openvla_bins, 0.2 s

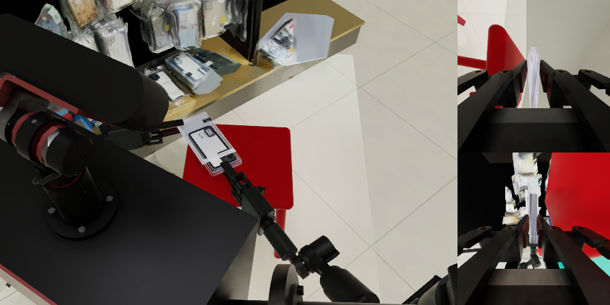R -8 46 1173, -49 -64 59, -1 69 73, 13. L -161 -84 1295, 95 -21 22, 2 -69 -73, 21. Camera 1433, 0 -61 -79

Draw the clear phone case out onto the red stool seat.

138 139 117 128 128 128 26 128 128 128 128 128 128 42
